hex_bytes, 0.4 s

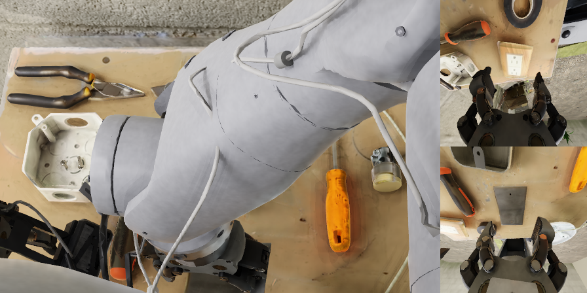R -139 931 310, 0 100 -1, 99 0 -15, 83. L -333 913 302, 7 100 -2, -28 0 -96, 82. Camera 979, -13 89 43, 99 14 0

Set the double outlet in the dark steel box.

7FBA0C6ED8008008004E87E68149268008008004F4
